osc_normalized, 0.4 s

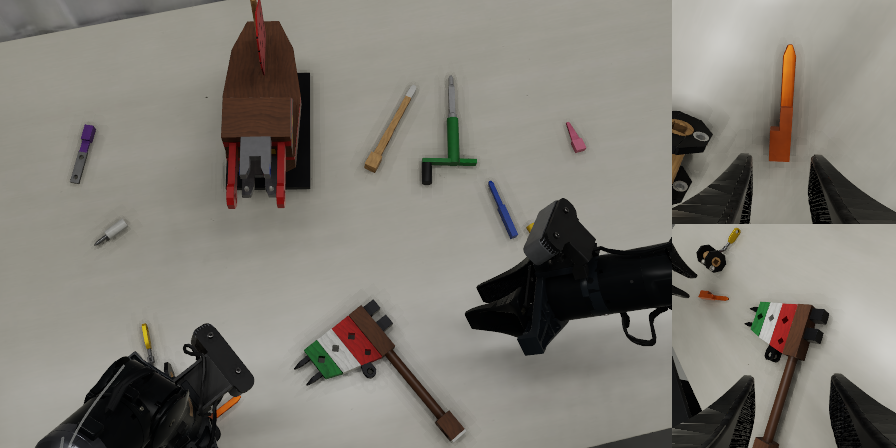R 235 -163 134, 10 77 -63, 67 -52 -53, 39. L 162 171 52, 0 0 -100, -85 -53 0, 30. Camera 76 18 904, 33 -4 -94, -13 -99 0

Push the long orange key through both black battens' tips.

[0.099, 0.061, -0.056, -0.073, 0.662, -0.365, 0.06, 0.000, 0.001, 0.003, -0.002, -0.003, 0.003, 0.40]
